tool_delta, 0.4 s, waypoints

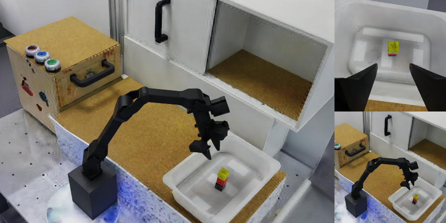R 237 1020 971, 37 88 -29, -59 -2 -81, 60. Camera 1184, 4 65 76, 100 -6 0

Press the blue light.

R433400445522503466499
